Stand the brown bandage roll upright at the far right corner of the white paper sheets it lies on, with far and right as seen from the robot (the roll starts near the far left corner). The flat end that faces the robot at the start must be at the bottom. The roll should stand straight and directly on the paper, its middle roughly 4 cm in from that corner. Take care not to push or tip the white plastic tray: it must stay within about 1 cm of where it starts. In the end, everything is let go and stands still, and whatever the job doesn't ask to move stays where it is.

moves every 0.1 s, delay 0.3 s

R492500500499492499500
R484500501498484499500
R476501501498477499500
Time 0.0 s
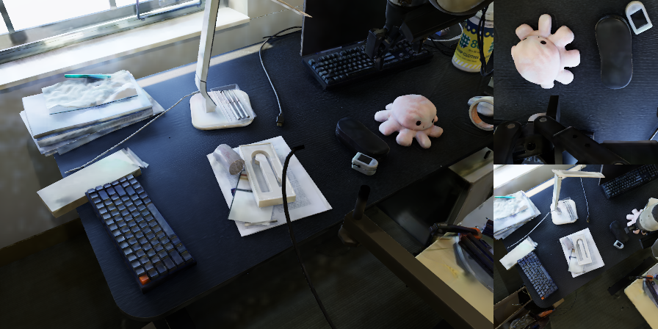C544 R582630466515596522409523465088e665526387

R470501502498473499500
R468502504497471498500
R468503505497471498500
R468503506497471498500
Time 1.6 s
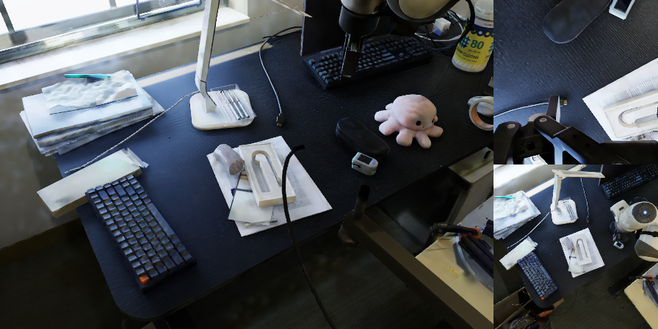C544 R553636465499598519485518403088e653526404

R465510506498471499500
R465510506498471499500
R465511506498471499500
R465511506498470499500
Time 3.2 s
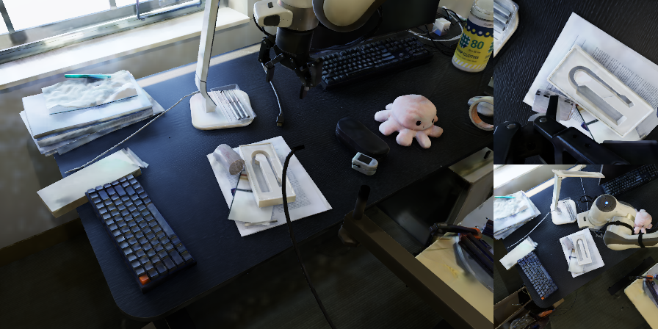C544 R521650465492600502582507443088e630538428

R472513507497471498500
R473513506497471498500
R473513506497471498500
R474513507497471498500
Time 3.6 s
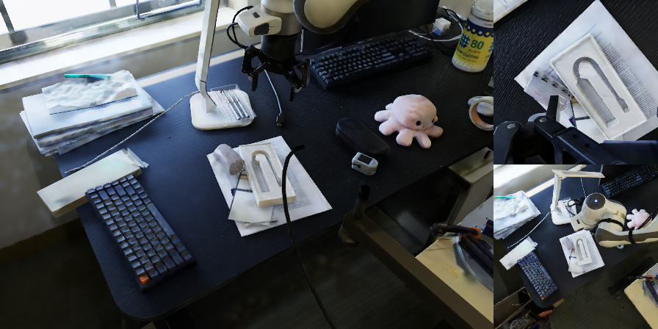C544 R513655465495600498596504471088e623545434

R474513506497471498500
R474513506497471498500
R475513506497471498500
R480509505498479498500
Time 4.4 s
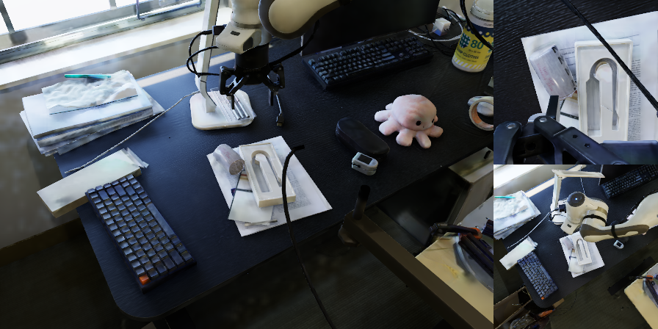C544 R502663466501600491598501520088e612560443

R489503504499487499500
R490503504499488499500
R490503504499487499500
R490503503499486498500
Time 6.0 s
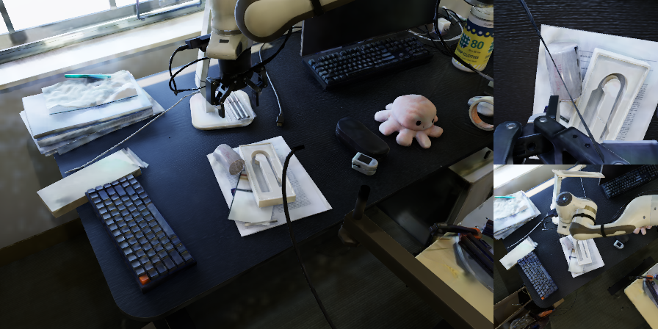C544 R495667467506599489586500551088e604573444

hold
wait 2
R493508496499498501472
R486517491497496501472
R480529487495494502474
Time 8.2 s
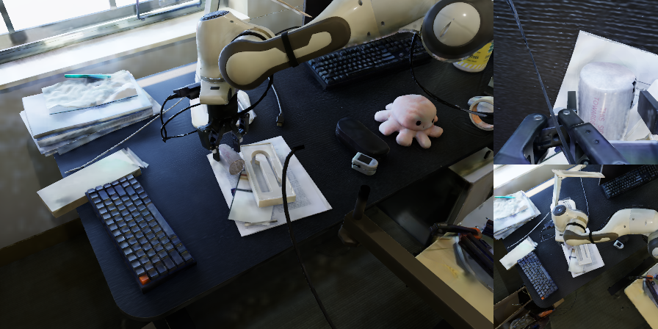C544 R487696459505598478579509561060e595599442

R492509502502500503500
R492507503502500503460
R493505503502500503460
R493503504502500503460
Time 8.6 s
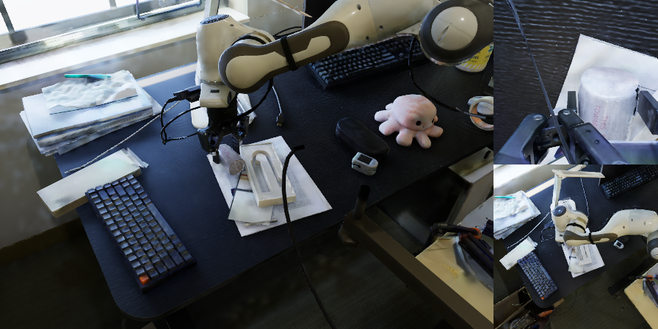C544 R487698459505598478579509561060e595601442

R493502504502500502460
R494502503502500502460
R494503502501501502460
R496503501501501502460
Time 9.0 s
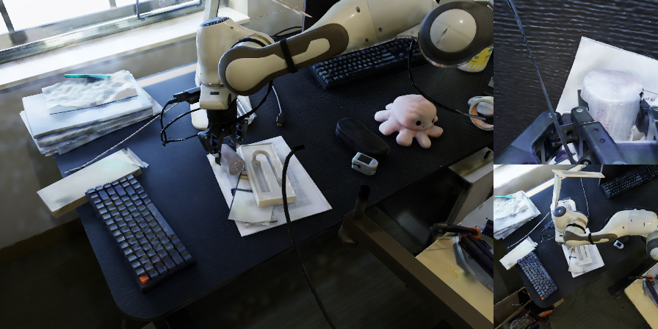C544 R486699459505598479578510561042e595602441

R498502501
hold
R501502499
R502501498
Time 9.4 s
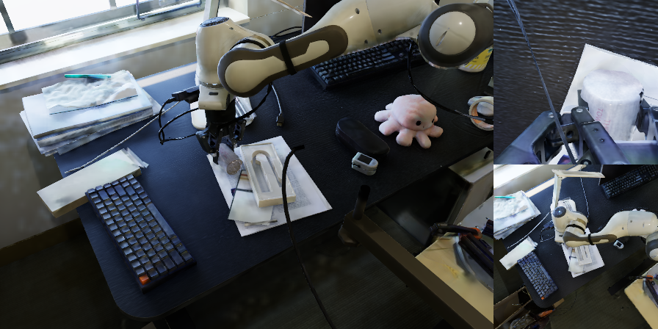C544 R484699460502598480578510561042e594602441

R502501498
R502501498
R502501498
R502501498
R502501498
R502501498
R502500498
R502500498
R501490503
R500480508501501499490
R499473514508506499490
R498467518515510499490
R498464520520513499490
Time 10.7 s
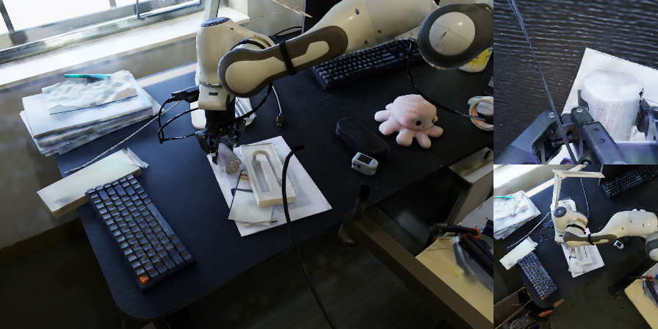C544 R484699461502598481579511561042e594601441

R501464519524513498490
R504465519525514498490
R506467520526514498490
R509469521526515498490
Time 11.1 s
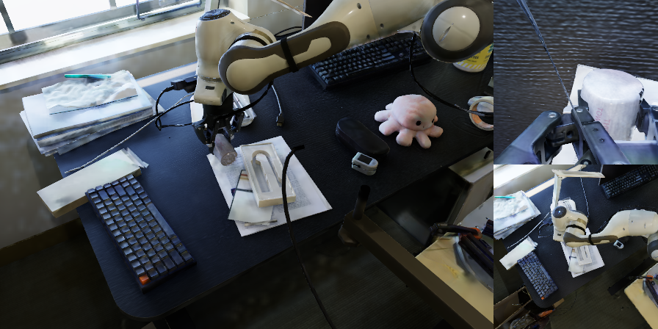C544 R482693466499600494585504553042e594596439

R510470522526515498490
R511471521526515499490
R512472520526515499490
R514473519526515500490
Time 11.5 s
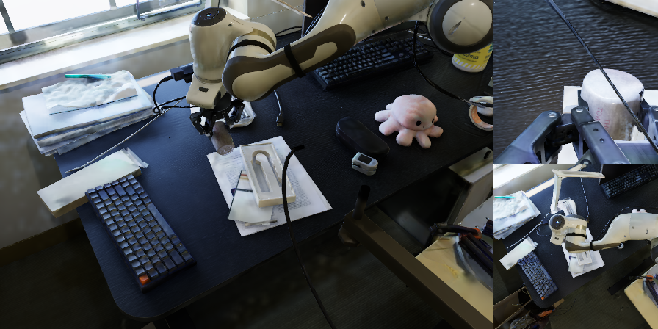C544 R482688472501599515591493541042e594589436

R516473518525515500490
R519474516525515500490
R522475515526516500490
R527475513526516499490
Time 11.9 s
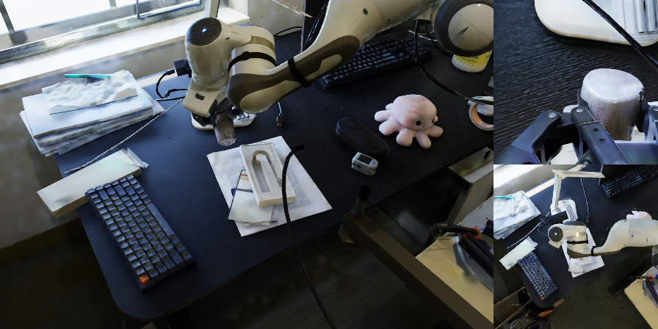C544 R485683479506591540596484523042e592585430

R529475510526516499490
R531476508527516499490
R533476506527516499490
R535477504527516500490
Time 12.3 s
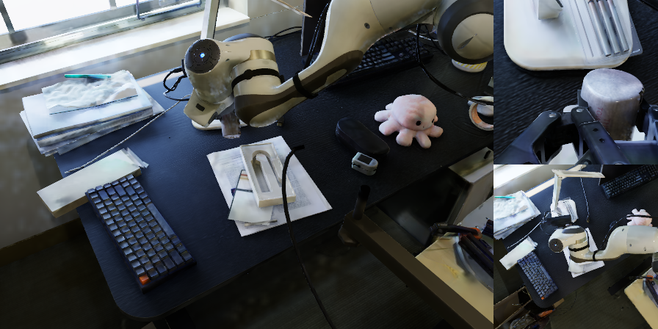C544 R490682483511582556598482507042e591583425

R535479503527516500490
R536480501527515500490
R535482499527515500490
R533486497528515501490
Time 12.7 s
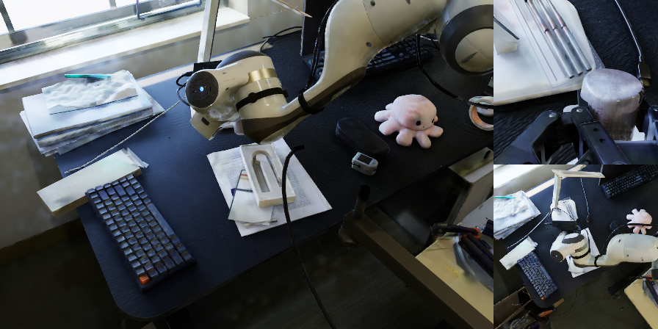C544 R499680486522567571597482487042e590583419

R532489496528515501490
R529492494529514501490
R526494493529513500490
R514492494522509500490
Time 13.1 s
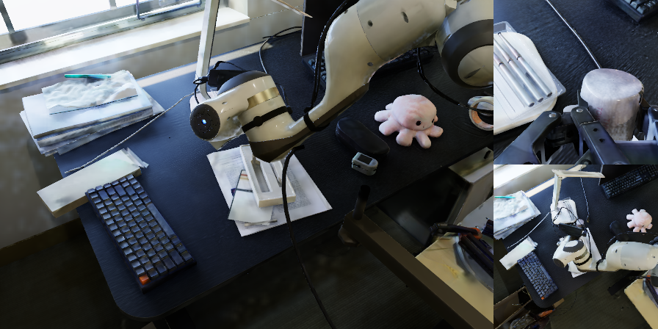C544 R511679487535550580594486468042e588584413

R507494492517506501490
R503494492513504502490
R503493492511503502490
R502492492510503501490
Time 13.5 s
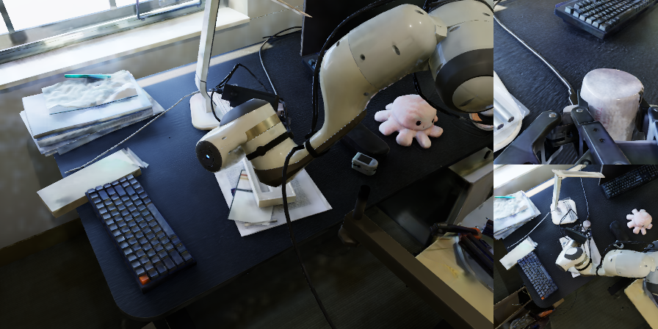C544 R521682487545532583589493454042e586591409

R500493491508502501490
R497494490507501500490
R496495490506501500490
R495495489506501500490
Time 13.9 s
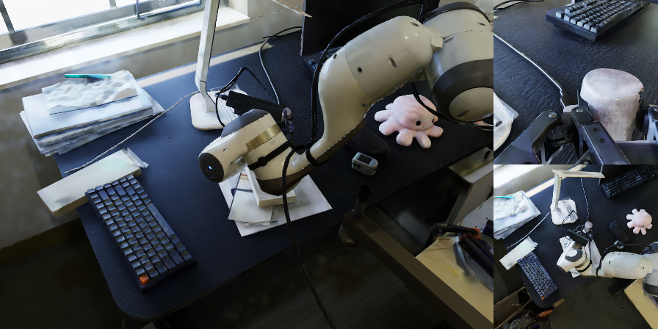C544 R525684486548528583587497451042e586594408

R495496489506501501490
R494494490506501501490
R494492491505501501490
R494489491505501501490
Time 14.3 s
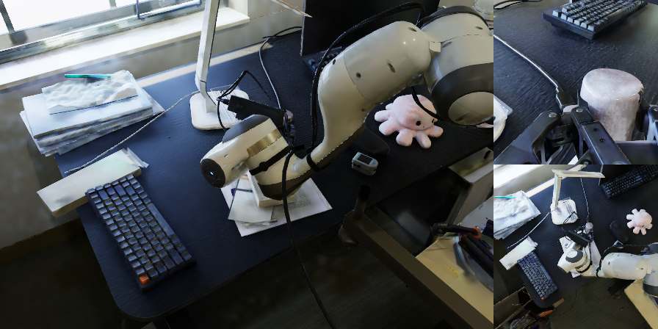C544 R525686485548527584587497451042e585595408

R493488492505501501490
R493488492505501501490
R494488492505501501490
R495490493504500500490
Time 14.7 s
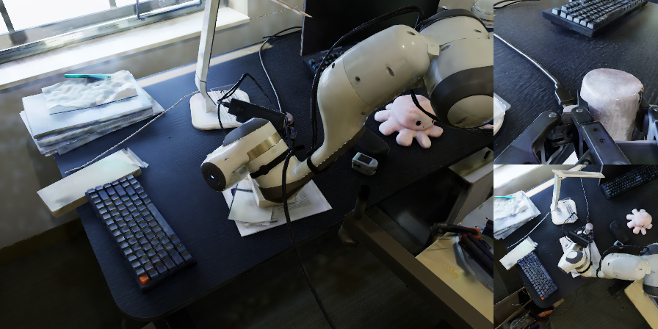C544 R525687485548526584587497451042e585596407

R496494495503500500490
R498497498
hold
R501501502
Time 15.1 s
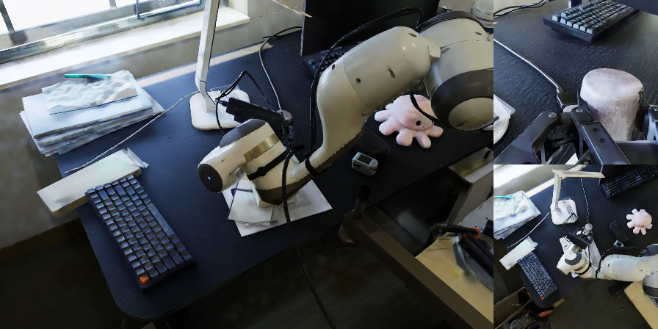C544 R524684483548524584587499451042e585597406

R501501502
R501501502
hold
hold
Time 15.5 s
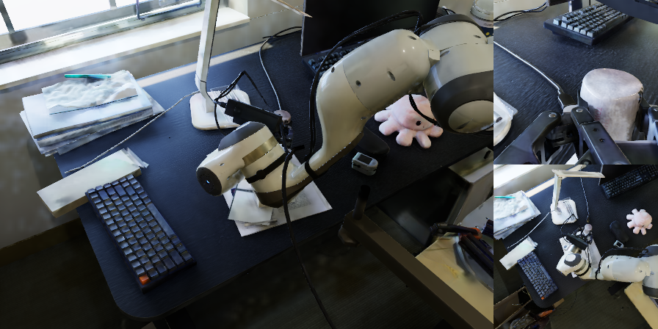C544 R524684482548523585587500451042e585598406

hold
hold
hold
hold
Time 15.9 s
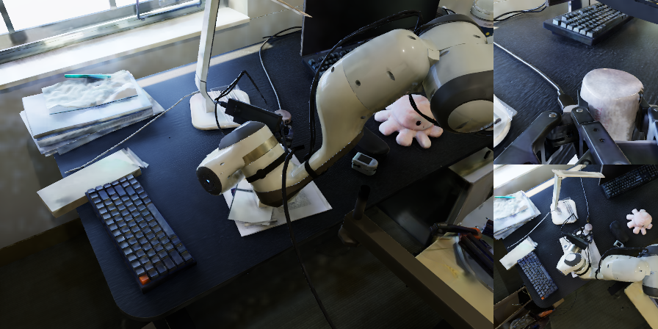C544 R524684483548523585587500450042e585598406

R499504499
R498508498
R497510498
R496512499
R497511499
R497510500
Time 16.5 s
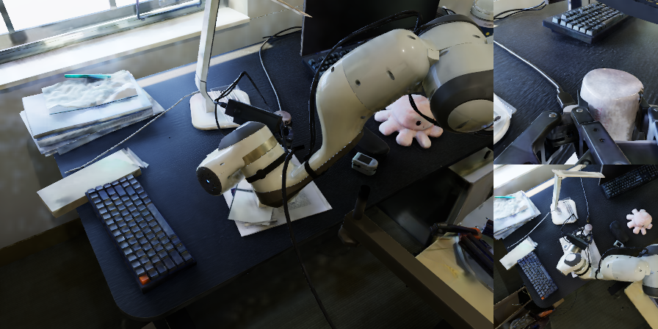C544 R524685482548523584587500450042e585599407

R498507500500500500532
R499504500500500500532
R499502500500500500532
R499502500500500500525
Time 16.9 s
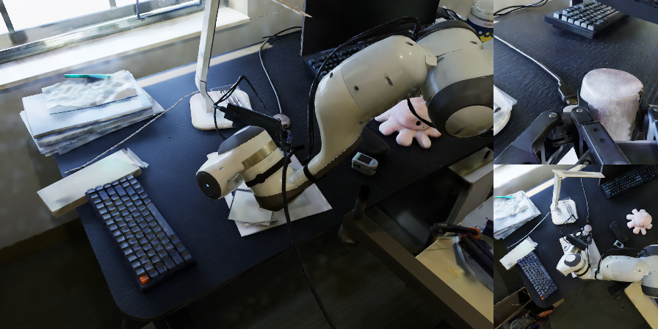C544 R523688482548523585587500451042e585601407

R499502500500500500516
R500502500500500500507
R500502500
hold
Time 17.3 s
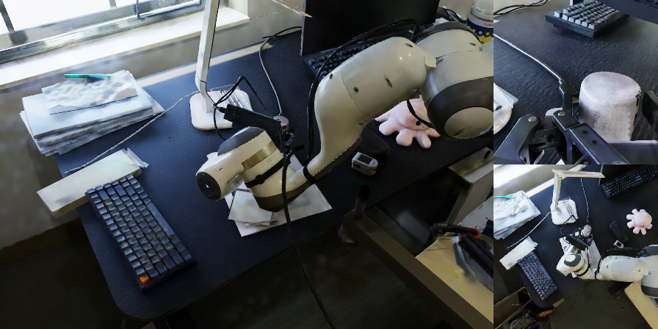C544 R523688482548523585587500451070e585601407

hold
hold
hold
hold
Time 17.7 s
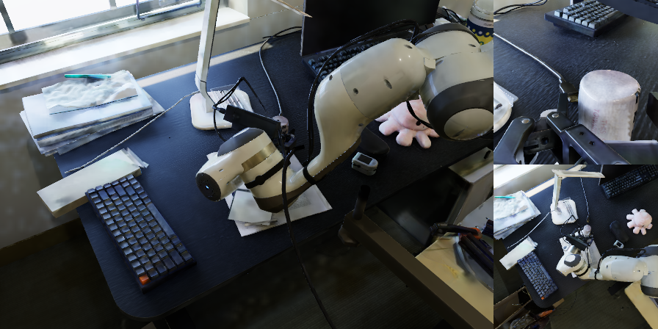C544 R523688482548523585587500451074e585602407

hold
R497493494500501499508
R493486487500501499508
R489475479500500499507
R486467472
R487463470
R488461471
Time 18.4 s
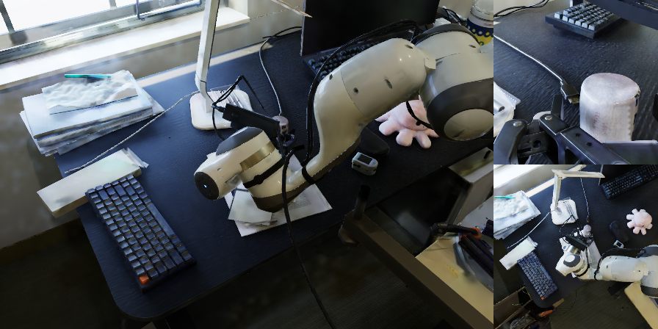C544 R522686481548523585587501450082e585602406

R492464476
R495469481
R499479487498501499500
R502488491497501499500
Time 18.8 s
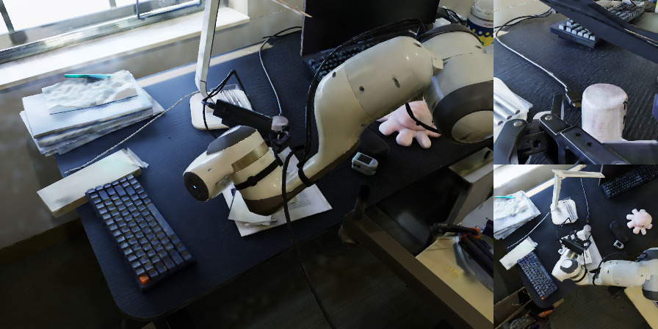C544 R517677474547522585587502451082e585600403

R504494494497501498500
R505497495497501498500
R505497495498501498500
R505497495
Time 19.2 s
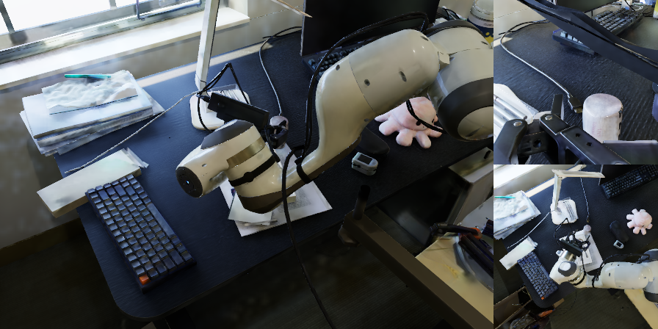C544 R515672472547522585587502451082e585598401

R504497495
R503497496
R502497497
R502498498
